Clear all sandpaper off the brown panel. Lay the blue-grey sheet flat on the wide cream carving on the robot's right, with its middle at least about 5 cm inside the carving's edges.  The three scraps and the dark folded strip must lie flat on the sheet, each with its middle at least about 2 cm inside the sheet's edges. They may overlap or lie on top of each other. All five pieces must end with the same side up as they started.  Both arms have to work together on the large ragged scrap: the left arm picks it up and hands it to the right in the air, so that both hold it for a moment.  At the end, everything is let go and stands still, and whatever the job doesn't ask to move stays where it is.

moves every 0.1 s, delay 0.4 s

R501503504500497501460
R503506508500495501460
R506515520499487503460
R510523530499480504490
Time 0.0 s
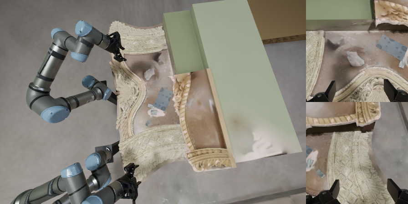C579 R483694180549587509517500401088 L450696374549587510519500402087

R515534546498469506462
R519544558497461507477
R521551567496454508491
R523556573495450508493
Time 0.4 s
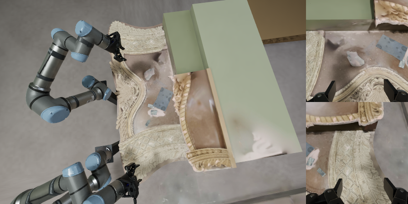C579 R484697184546588512526500403056 L450696374549587510519500402087

R524558576494447508500
R524560578493446508500
R525560579492446507500
R525559579491446506500
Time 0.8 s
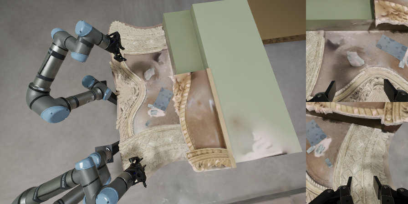C579 R488707197536591522554500416040 L450696374549587510519500402087

R525560579490446504500
R525560579490445503500
R525561578490445502500
R525562578490445501500
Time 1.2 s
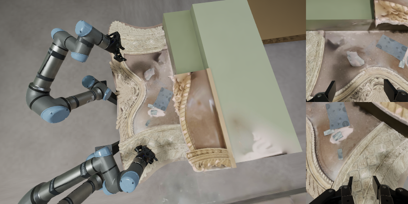C579 R494721215518594529585500447040 L450696374549587510519500402087

R525562577489445500500
R525563577489445499500
R525564576489446498500
R525565575489446497500
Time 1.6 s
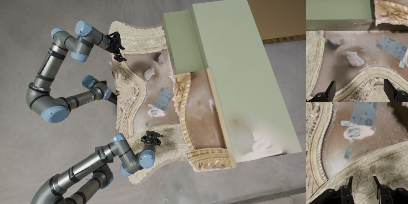C579 R501736234503597525600499491040 L450696374549587510519500402087

R525566575490446495500
R525567574491445494500
R525567574492445493500
R525568573492445492500
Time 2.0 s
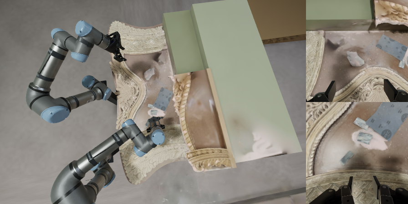C579 R507751252495599515593500536040 L450696374549587510519500402087

R524572569494453493500
R522577565495461494500
R518575554497474496500
R515572544498484497500
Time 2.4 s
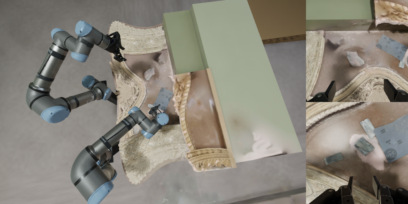C579 R513767270495600505568500573040 L450696374549587510519500402087

R511559532499492498500
R508546522500496499500
R505530514
R503518508
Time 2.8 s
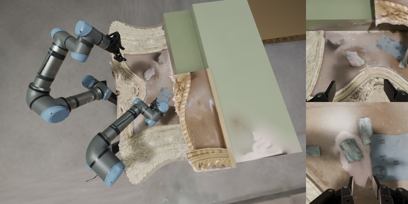C579 R518785285499600500543500590040 L450696374549587510519500402087

R501509505
R500505503
R500502502
hold
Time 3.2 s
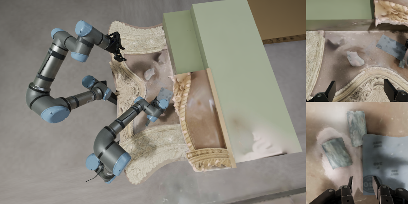C579 R520795290500600500540500591040 L450696374549587510519500402087

hold
hold
hold
hold
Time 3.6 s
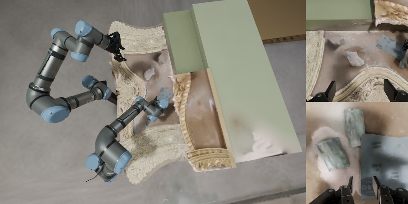C579 R520797290500600500540500592040 L450696374549587510519500402087

hold
hold
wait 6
R500501500
R499502501
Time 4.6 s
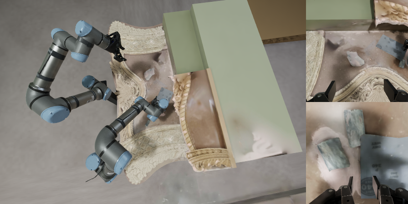C579 R520796291500600500540500592040 L450696374549587510519500402087

R498502502
R498503502
R497503503
R497504503
R497504502
R498505502
R498506501
R498506501
R498506501
R498506501
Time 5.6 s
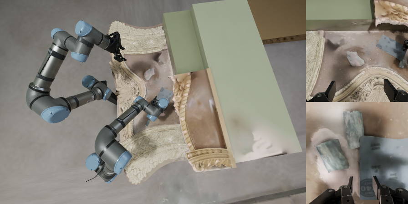C579 R519797291500600500540500592040 L450696374549587510519500402087

R499506501
R499506501
R499506500
R499506500
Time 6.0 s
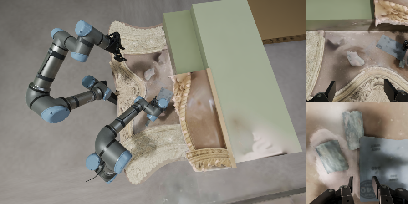C579 R519797291500600500540500592040 L450696374549587510519500402087

R499506500
R499506500
R499506500
R499506500
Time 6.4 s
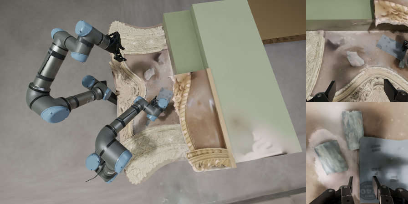C579 R519798291500600500540500592040 L450696374549587510519500402087

R499506500
R500506500
R500506500
R500506500
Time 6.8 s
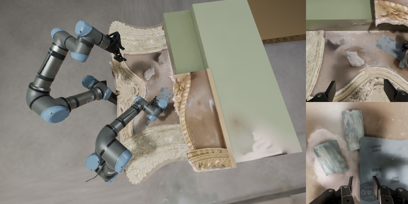C579 R519799291500600500540500592040 L450696374549587510519500402087

R500506500
R499506500
R499506500
R499506500
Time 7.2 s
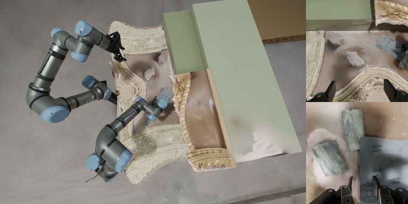C579 R519800291500600500540500592040 L450696374549587510519500402087

R499506500
R500500500
hold
hold
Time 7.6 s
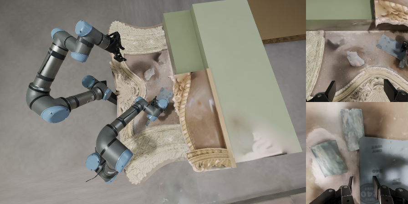C579 R519801292500600500540500592040 L450696374549587510519500402087

R499498500
hold
R499499500500500500460
R500499500500500500460
R500499500500500500460
hold
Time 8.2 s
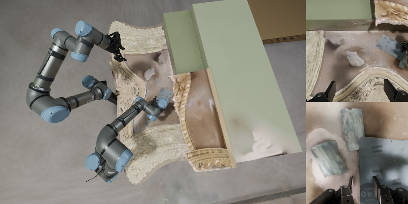C579 R519801291500600500540500592040 L450696374549587510519500402087

R500500500500500500470
R500500500500500500484
R500500500500500500491
R500500500500500500491
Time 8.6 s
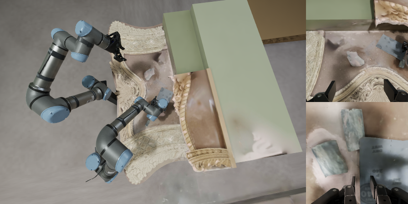C579 R519800291500600500540500592016 L450696374549587510519500402087

R500500500500500500491
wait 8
R500494500
R500488500
R500470500500498500491
R500455500500495500491
R500432500500489500491
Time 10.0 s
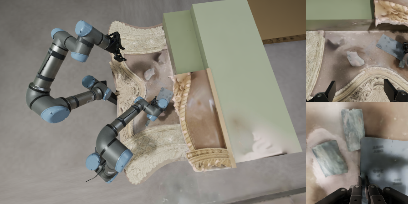C579 R519800291500600500540500592009 L450696374549587510519500402087

R500415500500484500491
R499401500500480499491
R499393499500477499491
R499388499500476499491
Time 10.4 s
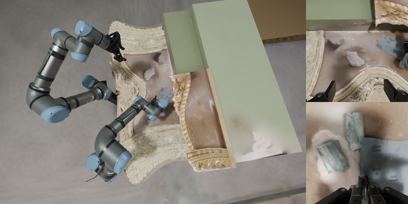C579 R519793291500600500538500593009 L450696374549587510519500402087

R499386498500475500491
R496389492500476500491 L502505501500503501500
R494393485500476500491 L504509501500506501500
R487410466500477500491 L510522503500514504500
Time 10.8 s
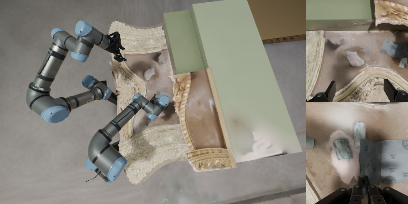C579 R519765292500600500519500598009 L450696374549587510519500402087

R481426449500478500491 L515534504499521505500
R474449428500477500491 L522551505500531508500
R468468413500476500491 L527564507500539510500
R470490402500478500491 L532574508501546512500
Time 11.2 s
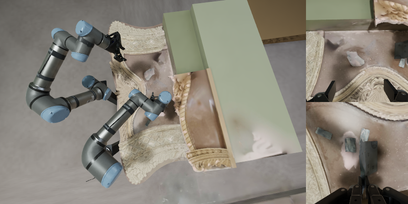C579 R518742290500600500502500600009 L450697374548587508516501401087

R474506395500479500491 L534581509502550513500
R488526396500485500491 L536585509504552513500
R500540399500490500491 L536587510505553513500
R510552405500494500491 L536588510507554512500
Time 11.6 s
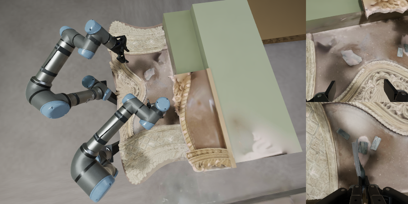C579 R512730272500600500483500598009 L456710376542590496489501401087

R517560410 L537588511509554511500
R520564415 L537588511510555510500
R522566419 L537588512511555509500
R522567422 L538588512512555508500
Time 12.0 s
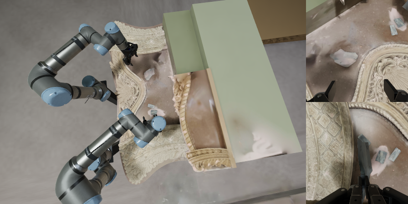C579 R509736247500600500471500596009 L464730378527595484448500415087

R522569423 L538588512513555507500
R522570424 L538587512513554505500
R522570425 L538586512514553504500
R522568427 L534578511513548502500
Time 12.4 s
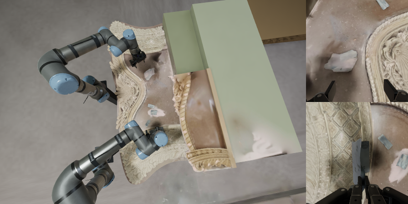C579 R515751227501600500470500595009 L473751381511598483415501447087

R521566429 L531570510512544501500
R519557435 L524555508509534500500
R517550440 L518542506507526500500
R515542447 L511527503504517500500
